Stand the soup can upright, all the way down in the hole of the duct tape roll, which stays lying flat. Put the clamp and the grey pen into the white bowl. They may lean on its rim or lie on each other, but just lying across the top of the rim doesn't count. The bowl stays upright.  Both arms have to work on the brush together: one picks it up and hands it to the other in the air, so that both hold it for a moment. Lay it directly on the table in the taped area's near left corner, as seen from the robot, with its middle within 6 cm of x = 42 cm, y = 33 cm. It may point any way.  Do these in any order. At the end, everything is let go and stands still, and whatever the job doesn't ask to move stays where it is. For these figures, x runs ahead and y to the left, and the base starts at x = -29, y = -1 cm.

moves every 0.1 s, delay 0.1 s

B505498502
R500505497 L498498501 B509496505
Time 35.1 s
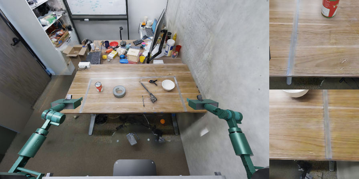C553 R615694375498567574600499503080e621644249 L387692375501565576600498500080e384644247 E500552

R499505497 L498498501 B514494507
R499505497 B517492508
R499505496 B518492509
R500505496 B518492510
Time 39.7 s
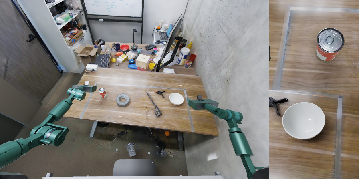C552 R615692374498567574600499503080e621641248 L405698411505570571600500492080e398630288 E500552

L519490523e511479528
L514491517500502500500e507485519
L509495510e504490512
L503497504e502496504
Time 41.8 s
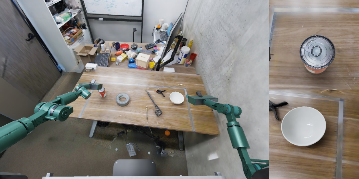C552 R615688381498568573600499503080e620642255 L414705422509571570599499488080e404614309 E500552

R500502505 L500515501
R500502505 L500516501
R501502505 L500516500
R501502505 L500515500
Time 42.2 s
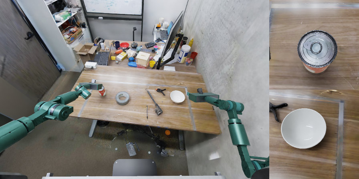C553 R614687380499568573600499502080e618646255 L415710423510571570599500486080e402618311 E500552

R500501504 L500514500
R500501502 L500508500
R500501503 L500507500
R500501504 L500509501
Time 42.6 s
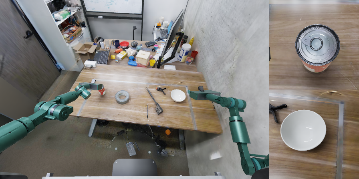C551 R617675386499568573600499502080e622638262 L418701427510571570599500486080e406610314 E500552

R500501505 L500511500
R500501504 L500510500
R500501504 L500509500
R500501503 L500508500
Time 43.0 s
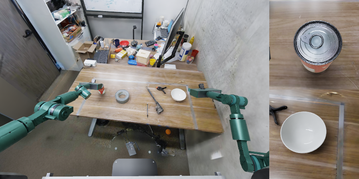C552 R612674385499568573600499503080e617640261 L413704423510571570599500487080e401612310 E500552

R501501503 L501508500
R501501503 L501506501
R500501502 L500506500
R500500502 L500504501
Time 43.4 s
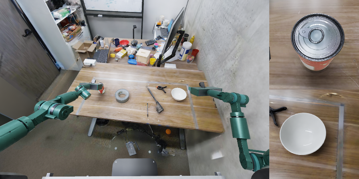C552 R611670389498568573600499503080e617639266 L412703425509571570599499487080e400611313 E500552

R500501502 L500505500
L500503500
R500501502 L500503501
R500501503 L500503501
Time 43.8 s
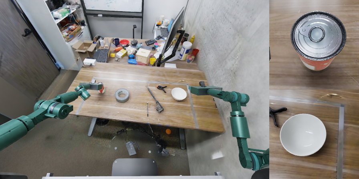C552 R611669390498568574600499503080e617638267 L412704425509571570599500487080e400610313 E500552

R500501504 L500504500
R500500504 L500503500
R500500504 L500504500
R500501504 L500504500
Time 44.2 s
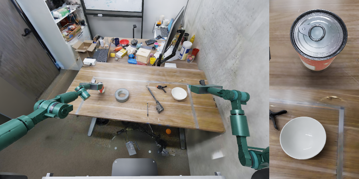C552 R615668390499567574600499503080e620639267 L415705424509571570599500487080e403611313 E500552

R500501504 L500504500
R500500504 L500503501
R500501504 L500504501
R500501502 L500503500
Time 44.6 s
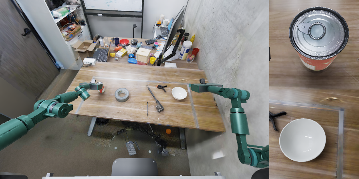C552 R615667391499567574600499503080e620639269 L415705424509571570599500487080e403611313 E500552

hold
hold
hold
hold
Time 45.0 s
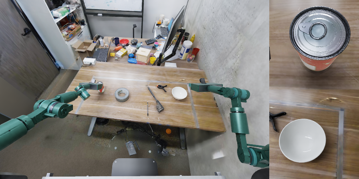C552 R615667391499567574600499503080e621639269 L415705423509571570599500487080e404612312 E500552

hold
L501506501
L501511501
R500502500 L500513501500501501500
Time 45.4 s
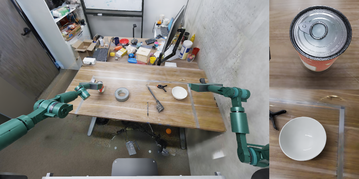C552 R615667391498568573600499503080e621640270 L415706423509571570599500487080e404612312 E500552

L500513501
L501513502
R500498500 L501513503
R500497500 L501512505
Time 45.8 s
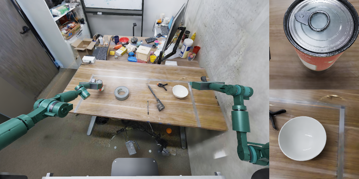C552 R611661391499568573600499502080e616637271 L412703426510571570599500486080e399610315 E500552

R500495500 L501511507
R500496499 L502510509
R500495499 L502509510
R500495500 L501507510
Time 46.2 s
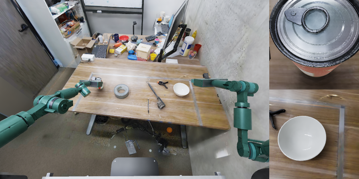C552 R611655390499568573600499503080e617638273 L412700427510571570599501486080e400607315 E500552

R500493500 L501506511
R500492499 L501505511
R500493499 L501505511
R500492499 L501503506500500500460
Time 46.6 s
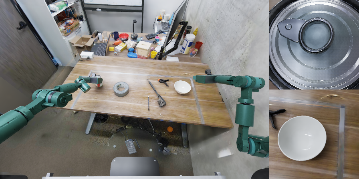C552 R614649391499568573600499503080e622637279 L416696431509571570599501486080e404603319 E500552

R500493499 L501502502500500500460
R500492499 L500501500500500500460
R500493500 L499500500500500500460
R500495500 L500500500500500500460
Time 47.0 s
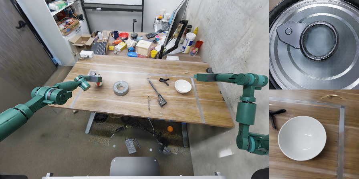C552 R615642397498568573600499505080e624633287 L416691435508571570599501488067e406598323 E500552

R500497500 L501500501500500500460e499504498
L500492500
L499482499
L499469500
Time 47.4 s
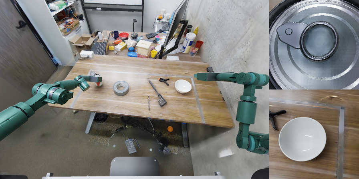C552 R615640397498568573600499505080e624633288 L416689434508572569599501488067e410591326 E500552

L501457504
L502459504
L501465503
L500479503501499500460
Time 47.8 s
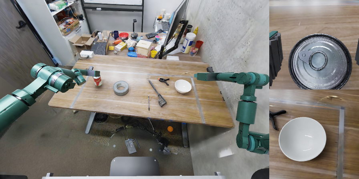C552 R615640397498568573600499505080e624633288 L416675435508571570599501487059e419574330 E500552

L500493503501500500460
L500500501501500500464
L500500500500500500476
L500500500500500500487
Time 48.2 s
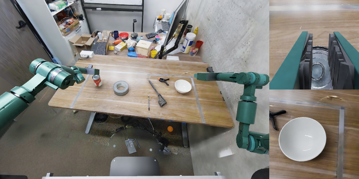C552 R615640397498568573600499505080e624633288 L416670435508571570599501488013e421569331 E500552

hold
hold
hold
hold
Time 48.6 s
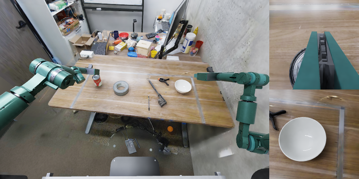C552 R615640397498568573600499505080e624633288 L416670435508571570599501488000e421569331 E500552

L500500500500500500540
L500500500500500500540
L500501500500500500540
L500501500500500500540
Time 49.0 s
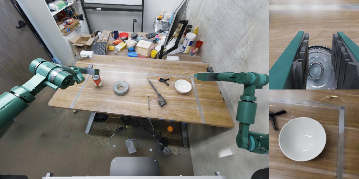C552 R615640397498568573600499505080e624633288 L416670435508571570599501488025e421569331 E500552

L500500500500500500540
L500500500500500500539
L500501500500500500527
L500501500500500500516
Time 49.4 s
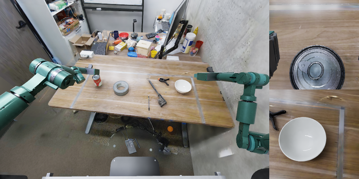C552 R615640397498568573600499505080e624633288 L416670435508571570599501488070e421569331 E500552

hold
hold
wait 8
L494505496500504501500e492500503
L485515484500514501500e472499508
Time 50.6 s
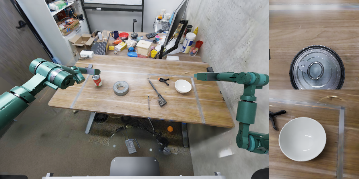C552 R615640397498568573600499504080e624633288 L416670435509571570599501487080e419569331 E500552

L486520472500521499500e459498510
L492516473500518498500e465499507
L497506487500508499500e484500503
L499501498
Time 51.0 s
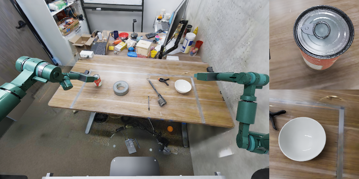C552 R615640397497568573600499505080e624633288 L411677425525571565593500464080e407568334 E500552

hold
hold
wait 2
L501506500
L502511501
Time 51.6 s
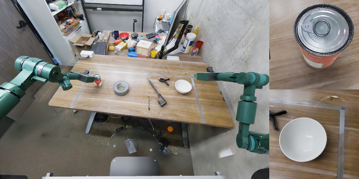C552 R615640397498568573600499505080e624633288 L412677425526571566593500463080e407569334 E500552

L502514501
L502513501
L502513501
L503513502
